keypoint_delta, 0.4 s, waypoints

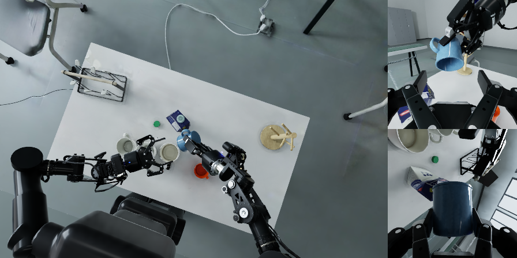R -10 941 19, -56 62 55, -62 -75 22, 60. L -93 957 -16, 95 -2 32, 32 0 -95, 86. Camera 1208, 0 100 6, 100 0 0

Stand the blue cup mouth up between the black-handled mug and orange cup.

R491507491484485505509504501 L500501499501500497498500505
